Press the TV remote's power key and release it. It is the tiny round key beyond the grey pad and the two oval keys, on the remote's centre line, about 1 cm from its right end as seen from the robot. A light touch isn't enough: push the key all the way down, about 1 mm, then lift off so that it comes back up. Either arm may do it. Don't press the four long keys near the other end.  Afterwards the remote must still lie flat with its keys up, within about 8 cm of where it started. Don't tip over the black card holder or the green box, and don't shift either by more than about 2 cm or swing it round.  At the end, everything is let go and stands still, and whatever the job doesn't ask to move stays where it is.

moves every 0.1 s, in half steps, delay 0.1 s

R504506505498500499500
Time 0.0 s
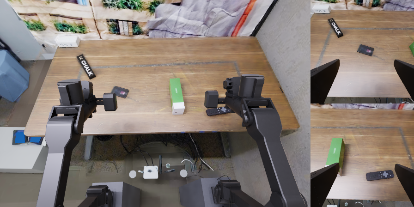C560 R567641344497565576600500504087 L441637336497562578600500504085

R513520517493498496500
R531544533483498491500
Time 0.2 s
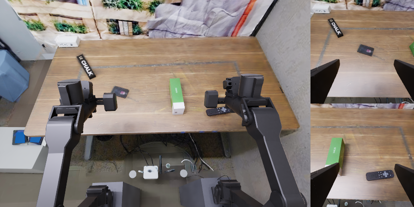C560 R567642344497567575600500504086 L441637336497562578600500504085

R545566545474496489500
R562588553467496489500
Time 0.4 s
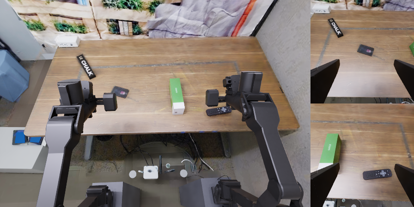C560 R571648348499572570600497505086 L441637336497562578600500504085

R572604552464494490500
R582616544462492492500
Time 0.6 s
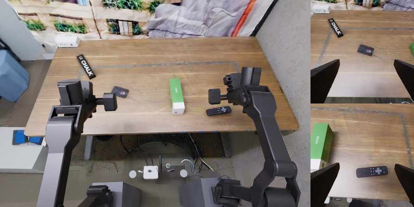C560 R577657353500580560600494508086 L441637336497562578600500504085

R585624533462490497500
R584622523465490500500
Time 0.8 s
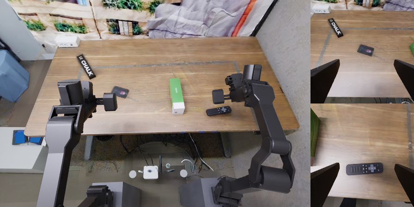C560 R586669357500587549599494511086 L441637336497562578600500504085

R579616512468492503500
R564602504475492506500
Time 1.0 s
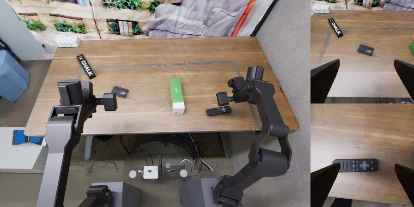C560 R594682359498593538599496515086 L441637336497562578600500504085

R548578498481494506500
R530546495489496503500
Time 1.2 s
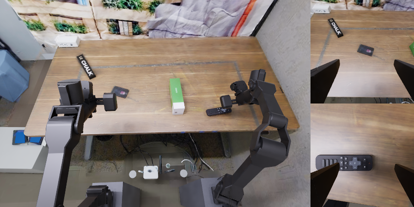C560 R600692359495595530598500518086 L441637336497562578600500504085

R510516499
hold
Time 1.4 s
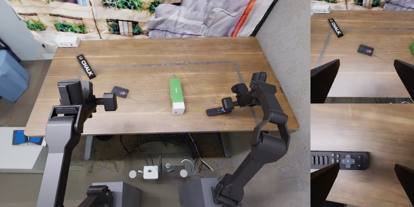C560 R602696358493596526598502519086 L441637336497562578600500504085

hold
hold
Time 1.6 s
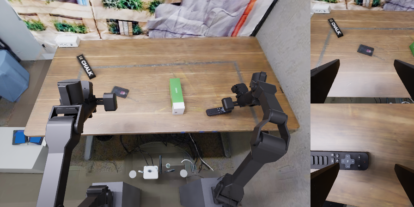C560 R602696358493596526598502519086 L441637336497562578600500504085

hold
R501504502500502500460
R499506504500500500460
R497508505500500500460
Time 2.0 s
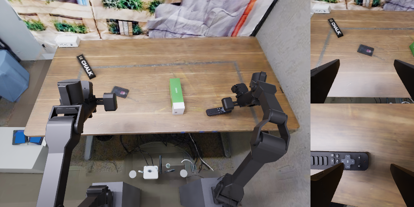C560 R602696358493596526598502519062 L441637336497562578600500504085

R497508505500500500460
R497508503500500500471
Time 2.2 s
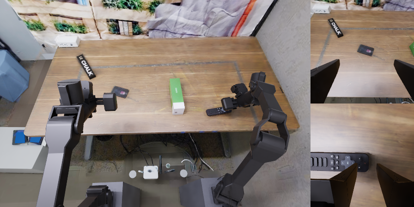C560 R602697359493596526598502519023 L441637336497562578600500504085

R498510501500500500483
R499508502
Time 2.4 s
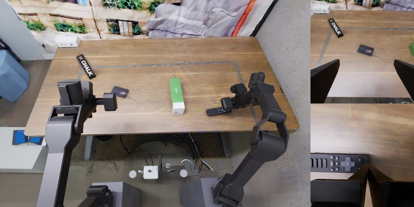C560 R602697359493596526598502519000 L441637336497562578600500504085

R499510502
R498510501
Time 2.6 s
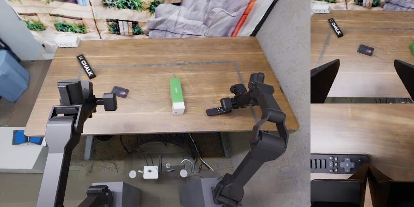C560 R602698359493596527598502519000 L441637336497562578600500504085

R498510501
R499508502
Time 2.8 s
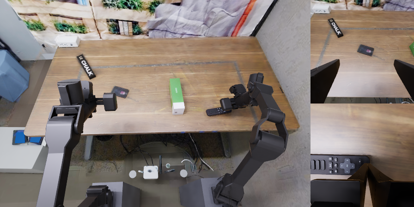C560 R601699359493596527598502519000 L441637336497562578600500504085

R500510500
R500510500
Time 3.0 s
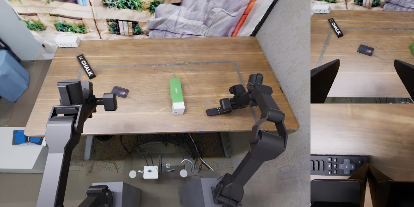C560 R601700360493596527598502519000 L441637336497562578600500504085

R500510500
R498510501
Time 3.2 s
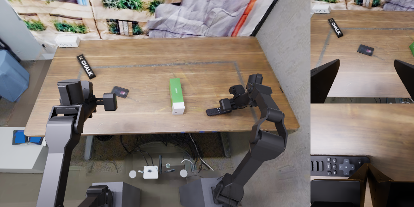C560 R601701360493596527598502519000 L441637336497562578600500504085

R498510501
R498510501
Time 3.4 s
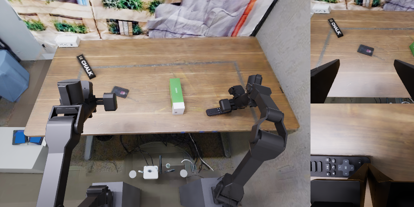C560 R601702360493596527598502519000 L441637336497562578600500504085

R500510500
R502510499
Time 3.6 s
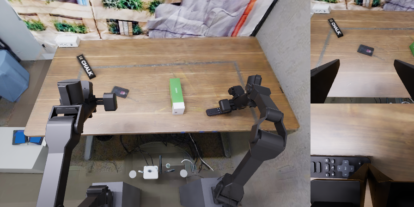C560 R601703360493596527598502519000 L441637336497562578600500504085

R500508500
R498506501
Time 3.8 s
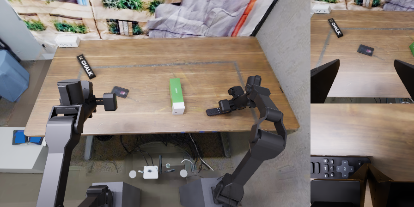C560 R601703360493596527598502519000 L441637336497562578600500504085

R499508498
R499512496
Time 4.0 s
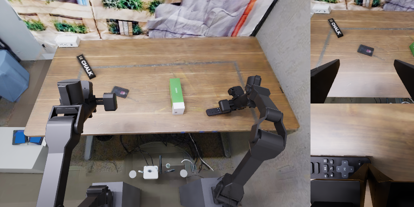C560 R601703360493596527598502519000 L441637336497562578600500504085

R500500500
R500500500
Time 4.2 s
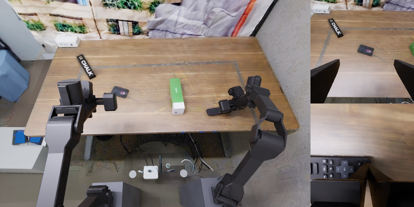C560 R601704360493596528598501519000 L441637336497562578600500504085

hold
R499504498
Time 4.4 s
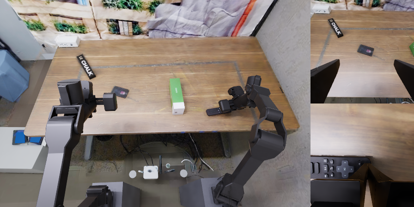C560 R601703360493596527598502519000 L441637336497562578600500504085

R499504498
hold
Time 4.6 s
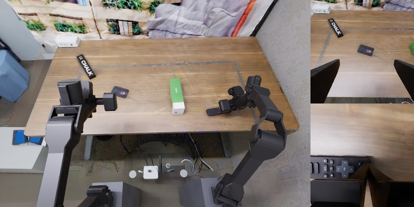C560 R601703360493596527598502519000 L441637337497562578600500504085

R498478492500500500540
R496454487500500500540
R491426471502500499540
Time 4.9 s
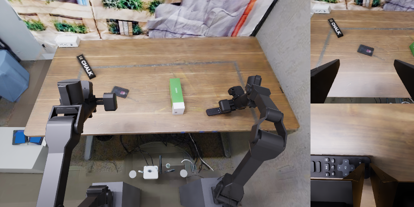C560 R601701359493596527598502519019 L441637337497562578600500504085

R488412460502500499540
R483414449500500500538
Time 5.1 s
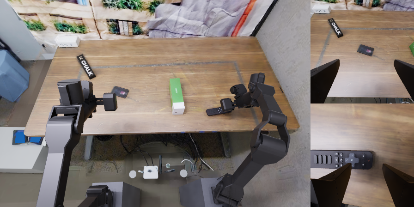C560 R600693356493596527598502519053 L441637337497562578600500504085

R480422441498500501528
R485444448500500500506
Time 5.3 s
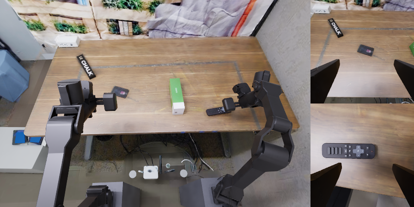C560 R598685351493596527598502519084 L441637337497562578600500504085

R490462459
R494484479
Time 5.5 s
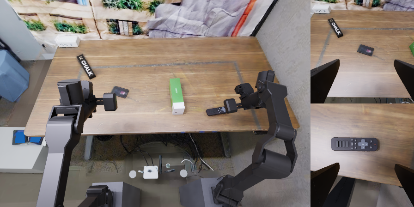C560 R597679346493596527598502518086 L441637337497562578600500504085

R498494494
hold
